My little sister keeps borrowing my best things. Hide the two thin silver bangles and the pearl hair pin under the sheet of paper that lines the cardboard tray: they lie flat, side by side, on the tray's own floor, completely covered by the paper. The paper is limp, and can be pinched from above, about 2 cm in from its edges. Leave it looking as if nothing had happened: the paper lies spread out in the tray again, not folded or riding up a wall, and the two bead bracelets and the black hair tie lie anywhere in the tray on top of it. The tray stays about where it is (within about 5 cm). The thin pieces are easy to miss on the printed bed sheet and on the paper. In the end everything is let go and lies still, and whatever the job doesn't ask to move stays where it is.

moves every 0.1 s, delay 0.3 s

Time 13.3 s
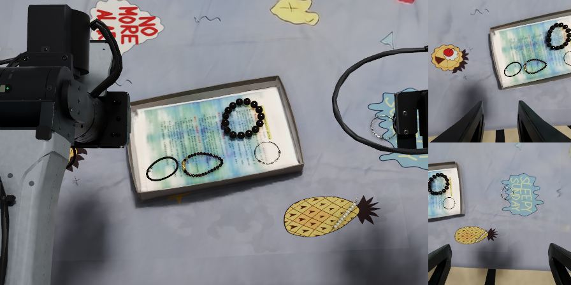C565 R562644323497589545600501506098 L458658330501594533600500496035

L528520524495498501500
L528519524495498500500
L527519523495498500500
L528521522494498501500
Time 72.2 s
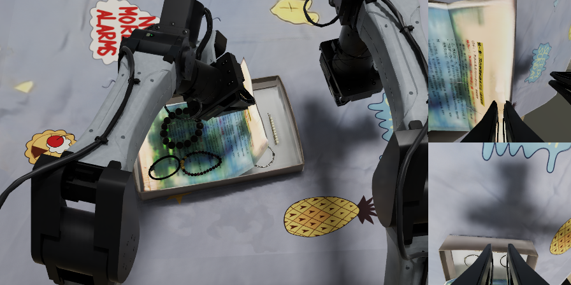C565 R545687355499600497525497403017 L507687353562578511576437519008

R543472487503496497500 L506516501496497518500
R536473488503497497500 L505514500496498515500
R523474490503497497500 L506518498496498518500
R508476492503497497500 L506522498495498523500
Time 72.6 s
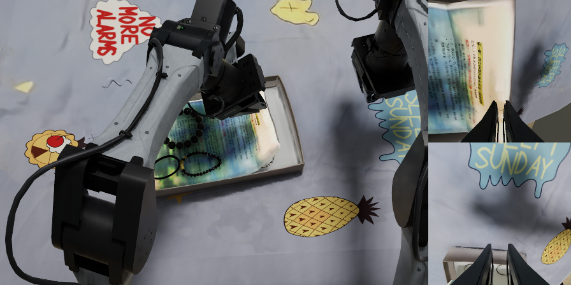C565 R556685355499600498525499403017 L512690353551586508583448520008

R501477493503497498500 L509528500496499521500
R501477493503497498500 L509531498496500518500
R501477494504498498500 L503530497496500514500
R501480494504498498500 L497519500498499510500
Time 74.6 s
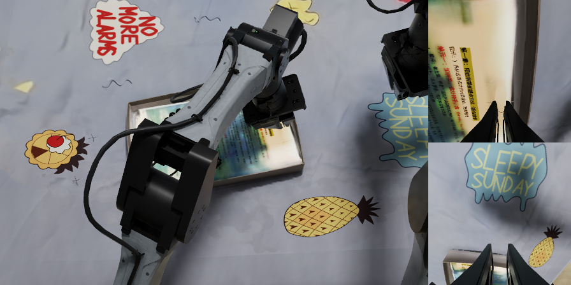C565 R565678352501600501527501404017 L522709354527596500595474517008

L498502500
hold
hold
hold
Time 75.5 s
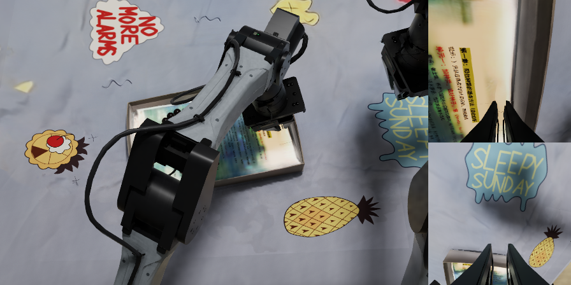C565 R565678352501600501527501404017 L521710354524597501595476518009

L501499501
hold
L499485501
L497472501
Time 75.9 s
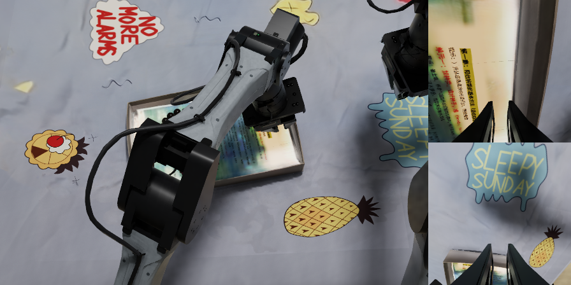C565 R565678352501600501527501404017 L521711354524597500596476518016

L492450501503501501500
L487436499505501503500
L472432489507502506500
L459429481509502508500
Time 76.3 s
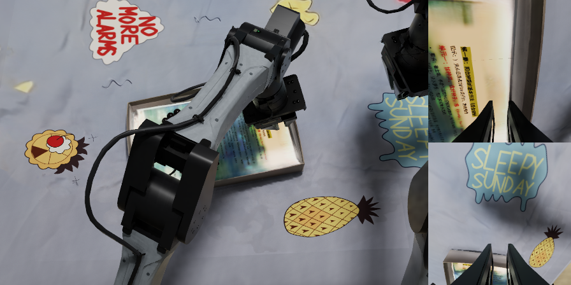C565 R565678352501600501527501404017 L521707354524597501595476518016

L452437476510503507500
L450449477510502507500
L452464479509502507500
L467479488506502505500
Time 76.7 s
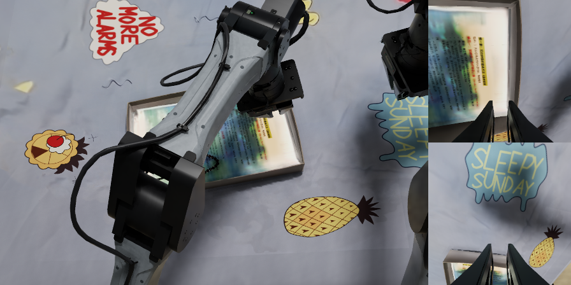C565 R565678352501600501527501404017 L514689351519598507597480515016

L468479489506503505500
L467476488508503504500
L460471482509503505500
L469471488509502503500
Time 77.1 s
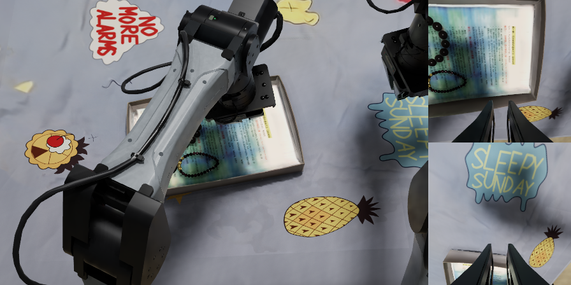C565 R565678352501600501527501404017 L503682345513599511598485514016

L469470490510502503500
L467474487509503504500
L460476482508503505500
L469477487508502504500
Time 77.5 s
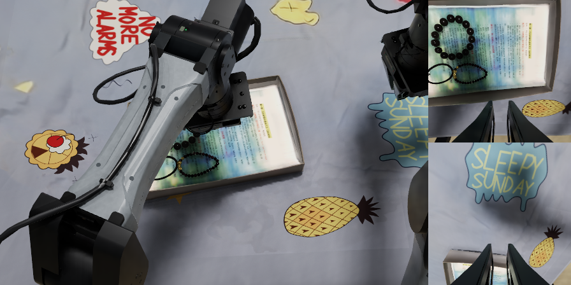C565 R565678352501600501527501404017 L494676340509598516599489512016

L468475487508502504500
L467476484508503505500
L462477480507503506500
L468479483506502505500
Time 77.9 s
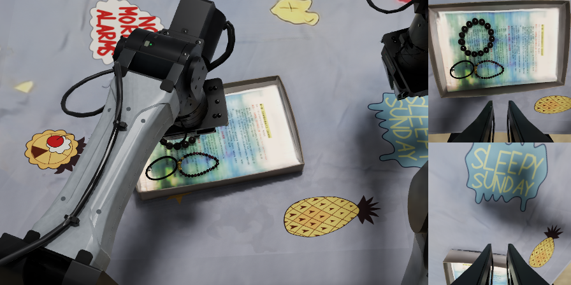C565 R565678352501600501527501404017 L485671336506598521599492511016

L473480485506503504500
L476485487505503504500
L477488487504502504500
L479487488504502504500
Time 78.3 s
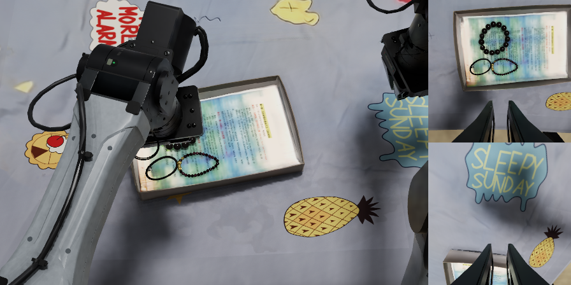C565 R565678352501600501527501404017 L476665332502596527599495510016

L482487489504502503500
L485489490504502503500
L486490491504502502500
L487490491503501502500
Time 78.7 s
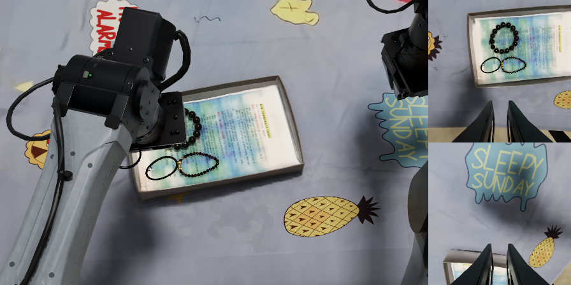C565 R565678352501600501527501404017 L471662329500596529600498509016

L487490492503501502500
L487490492503501502500
L490491493504501502500
L492492494504501501500
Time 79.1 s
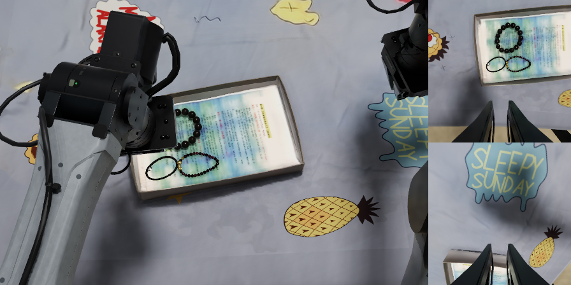C565 R565678352501600501527501404017 L468661327499595530600499508016

L494493494503501501500
L495494496503501501500
L495494496
L495494496
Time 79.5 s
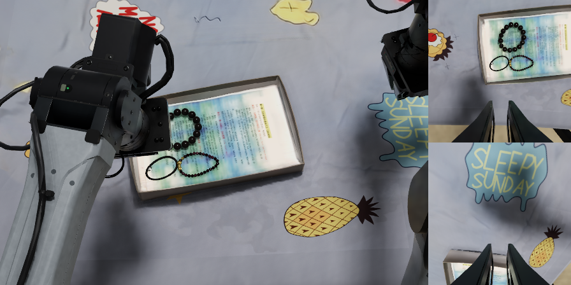C565 R565678352501600501527501404017 L467660326498595531600499508016

L495495497
L497496499
hold
hold
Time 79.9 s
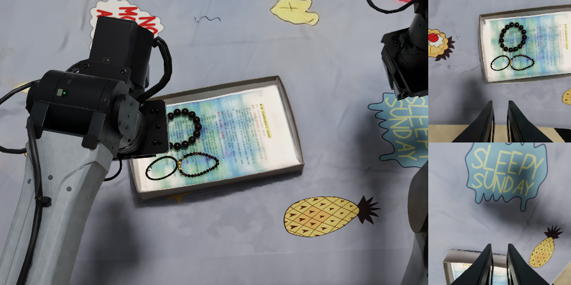C565 R565678352501600501527501404017 L466660325498595532600500508016

hold
hold
hold
hold
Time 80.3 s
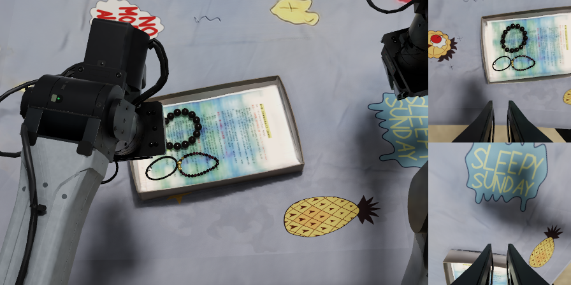C565 R565678352501600501527501404017 L465659325497594533600500507016

hold
hold
hold
hold
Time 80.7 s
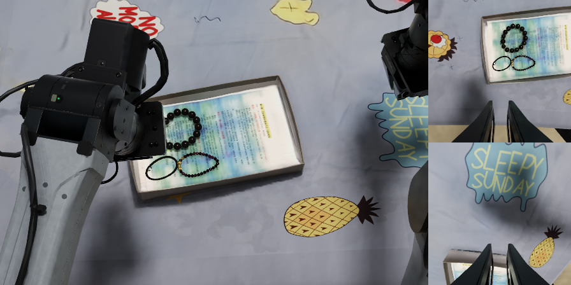C565 R565678352501600501527501404017 L465659325497594533600500507016

hold
hold
hold
hold
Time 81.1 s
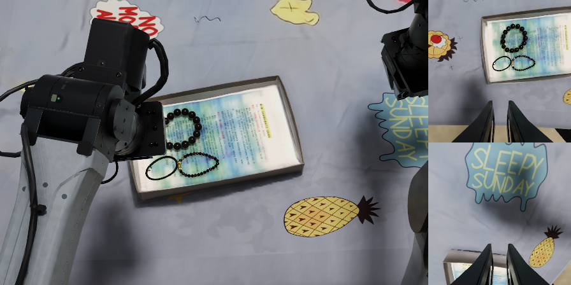C565 R565678352501600501527501404017 L465659325497594533600500507016

hold
hold
hold
hold
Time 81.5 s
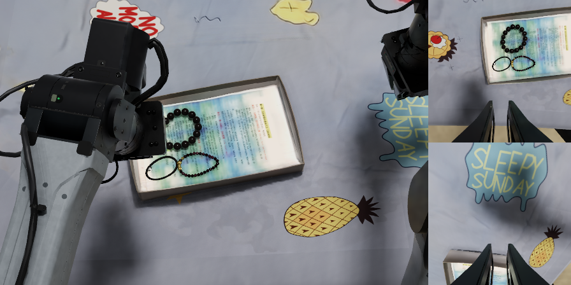C565 R565678352501600501527501404017 L465659325497594534600500507016

done
